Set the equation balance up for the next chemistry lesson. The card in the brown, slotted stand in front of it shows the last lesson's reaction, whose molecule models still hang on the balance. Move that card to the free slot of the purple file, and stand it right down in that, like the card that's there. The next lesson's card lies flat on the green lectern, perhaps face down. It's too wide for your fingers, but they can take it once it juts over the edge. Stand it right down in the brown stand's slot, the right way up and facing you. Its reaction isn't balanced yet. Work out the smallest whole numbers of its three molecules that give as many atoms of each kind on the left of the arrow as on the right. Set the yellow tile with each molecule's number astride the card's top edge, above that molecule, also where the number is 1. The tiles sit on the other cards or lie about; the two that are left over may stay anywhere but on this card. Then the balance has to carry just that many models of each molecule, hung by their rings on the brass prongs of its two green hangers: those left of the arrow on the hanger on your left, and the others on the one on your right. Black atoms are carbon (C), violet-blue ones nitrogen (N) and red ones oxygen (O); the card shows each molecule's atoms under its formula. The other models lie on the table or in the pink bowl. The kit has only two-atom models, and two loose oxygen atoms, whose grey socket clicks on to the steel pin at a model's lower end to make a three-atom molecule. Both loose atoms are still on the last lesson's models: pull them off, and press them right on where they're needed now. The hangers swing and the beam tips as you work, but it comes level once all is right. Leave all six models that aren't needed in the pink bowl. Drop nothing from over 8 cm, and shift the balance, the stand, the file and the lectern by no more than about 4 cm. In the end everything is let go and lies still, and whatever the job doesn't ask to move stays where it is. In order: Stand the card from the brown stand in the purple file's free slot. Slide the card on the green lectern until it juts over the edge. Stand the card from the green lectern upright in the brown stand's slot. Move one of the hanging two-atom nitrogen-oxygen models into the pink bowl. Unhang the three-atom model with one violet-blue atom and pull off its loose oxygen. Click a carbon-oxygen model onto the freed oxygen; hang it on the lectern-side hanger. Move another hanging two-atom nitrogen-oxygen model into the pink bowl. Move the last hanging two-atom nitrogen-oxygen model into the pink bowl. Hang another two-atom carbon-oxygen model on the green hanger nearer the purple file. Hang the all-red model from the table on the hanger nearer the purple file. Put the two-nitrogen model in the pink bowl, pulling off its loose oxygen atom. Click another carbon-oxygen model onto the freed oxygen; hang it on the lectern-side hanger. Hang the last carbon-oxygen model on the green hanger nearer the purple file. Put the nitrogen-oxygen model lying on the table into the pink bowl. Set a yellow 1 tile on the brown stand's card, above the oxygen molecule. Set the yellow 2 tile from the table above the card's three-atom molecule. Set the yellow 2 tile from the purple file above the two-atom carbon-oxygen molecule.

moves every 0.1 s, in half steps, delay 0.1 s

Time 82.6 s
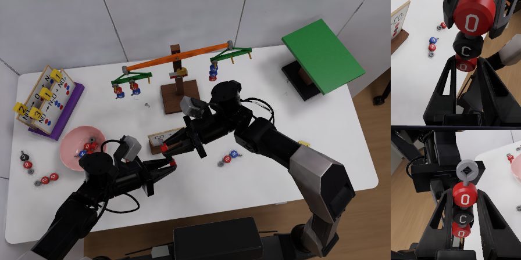C571 R481665290409515461472549583023 L487677285586534539552446433025

L502500500500500500515
L500500498500502500512
hold
hold
hold
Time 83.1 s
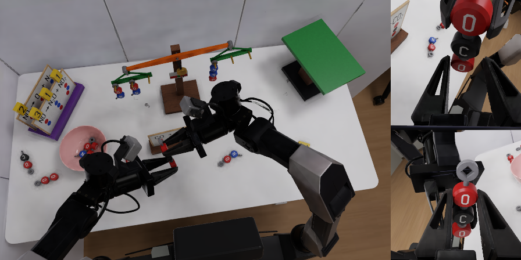C571 R481665290409515461472549583023 L487677285586534538551446433038

hold
L468488485
L435476472
R531508535509526495490 L416462467
R563516568517552492490 L414458469
R587514585522566491490 L423486531506470513500
